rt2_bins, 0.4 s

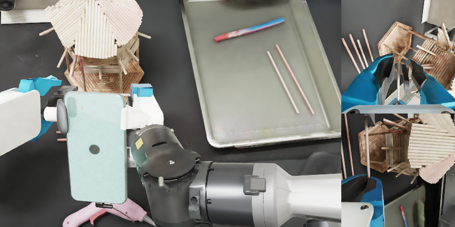R 291 -28 125, 74 3 -67, 67 -10 74, 3. L 314 94 118, 62 -40 -67, 70 -10 71, 3. Camera 5 32 697, 39 -18 -90, -19 -98 11

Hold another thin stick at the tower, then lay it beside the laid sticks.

0 133 128 121 128 128 128 255 132 128 121 128 128 128 255
